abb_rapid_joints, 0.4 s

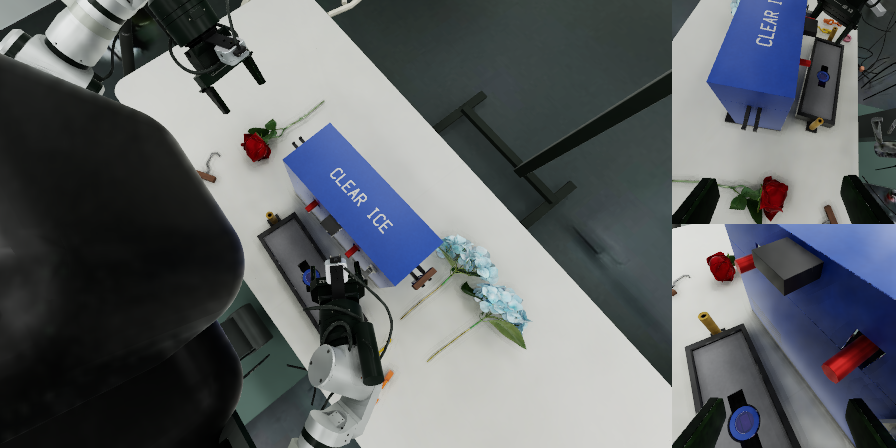R joints 6 -33 17 -126 -54 47 -136, 230 -81 173, 37 69 -62, 87 -48 -1, 88. L joints -10 55 30 -106 101 101 149, 274 317 330, 9 -67 -74, -96 -26 12, 88. Camera 202 -124 894, 12 18 -98, 82 -58 0
T_ROB_R: MoveAbsJ [6.2,-32.5,17.4,-126.2,-54.5,47.3,-135.6], vmax, fine, tool0;
T_ROB_R: g_MoveTo 87.8;
T_ROB_L: MoveAbsJ [-9.7,54.8,29.6,-106.4,100.6,101.2,149.3], vmax, fine, tool0;
T_ROB_L: g_MoveTo 87.8;

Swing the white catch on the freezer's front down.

T_ROB_R: MoveAbsJ [6.4,-38.1,16.0,-126.5,-59.4,44.6,-136.1], vmax, fine, tool0;
